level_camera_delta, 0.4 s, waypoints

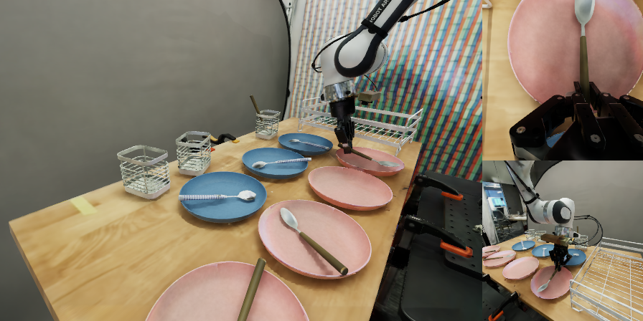R 368 280 729, 26 94 -23, -63 -2 -78, 13. Camera 319, 1 42 91, 100 -3 0

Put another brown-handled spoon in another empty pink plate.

R493508510504499500517
